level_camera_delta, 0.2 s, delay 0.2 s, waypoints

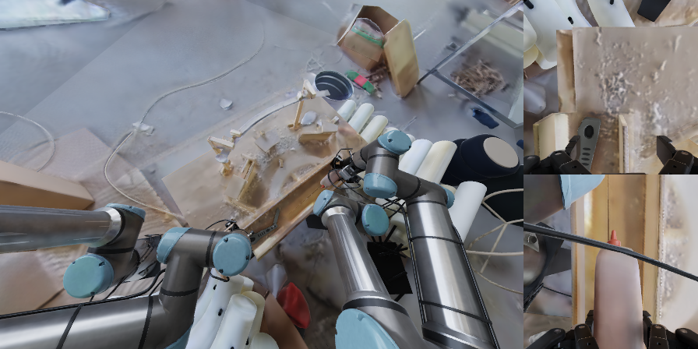R 420 645 218, 1 100 0, -61 0 79, 52. L -25 644 -57, 1 100 3, -59 -2 80, 88. Camera 765, 8 95 31, 100 -9 0

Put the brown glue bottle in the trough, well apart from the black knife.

R500516500500500500460 L500500500500499500499
